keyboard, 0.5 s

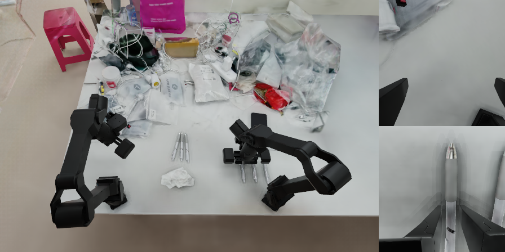R 242 895 347, 0 100 -2, 100 0 1, 18. L -264 766 372, 11 98 16, 81 1 -58, 86. Camera 913, 1 86 51, 100 -1 0

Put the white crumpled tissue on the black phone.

R> a33 r68 s8 i2 q11 j1 z10
